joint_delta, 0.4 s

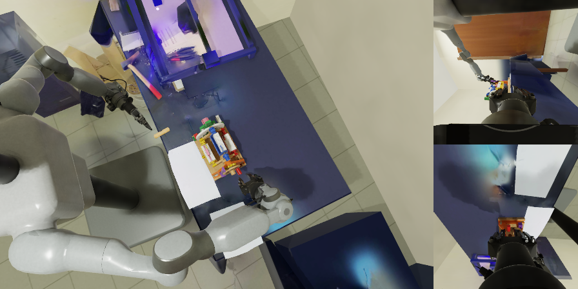R joints 32 62 -104 38 -117 -12 72, 626 -193 163, -6 50 -87, -99 -12 0, 33. L joints 50 -37 43 -56 72 -18 -77, 312 208 1, 42 -91 2, 1 -2 -100, 20. Camera 461 -308 1344, 9 23 -97, 93 -36 0

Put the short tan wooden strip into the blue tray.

R500500500500500500500501 L500497499494498500510499
